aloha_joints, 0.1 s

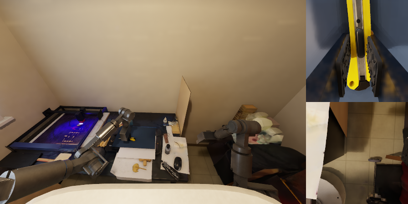R joints 126 -82 -86 -109 8 125 -1, 468 -366 181, 35 0 -94, -1 -100 0, 94. L joints -126 -103 123 -63 -10 100 -119, 580 211 60, 0 -1 -100, 99 -12 0, 14. Torso joints 304. Base. Camera 57 0 828, 81 0 -58, 0 -100 0
[-2.199, -1.791, 2.142, -1.108, -0.181, 1.742, -2.073, 0.15, 2.206, -1.425, -1.495, -1.898, 0.144, 2.183, -0.023, 1.00, 0.304, 0.000, 0.000, 0.000]

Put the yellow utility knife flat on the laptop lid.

[-2.199, -1.791, 2.142, -1.108, -0.181, 1.742, -2.073, 0.13, 2.206, -1.425, -1.495, -1.898, 0.144, 2.183, -0.023, 1.00, 0.304, 0.000, 0.000, 0.000]
